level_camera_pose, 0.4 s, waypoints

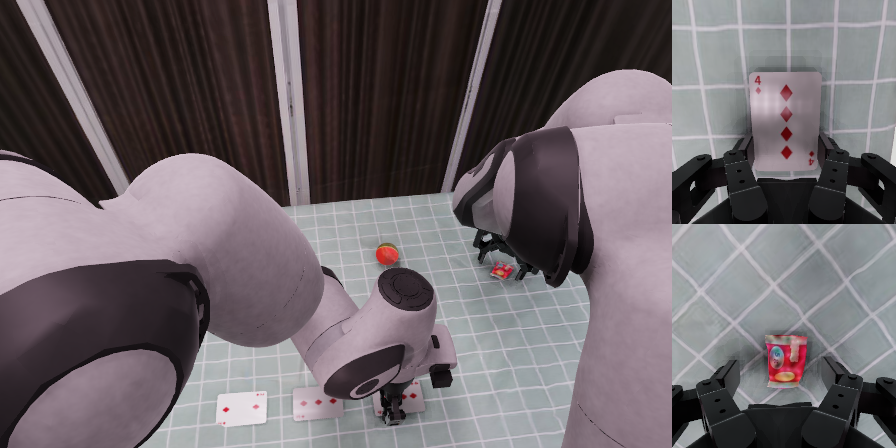R 344 786 567, -1 100 -1, 83 0 -56, 70. L 81 792 292, 0 100 -3, 9 -3 -100, 52. Camera 809, -1 75 66, 100 1 0
R586697392499600499583500444070 L520698323500600497509497400052

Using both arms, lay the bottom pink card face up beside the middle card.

R588698392499600498584500445070 L522698325500600499508499400042
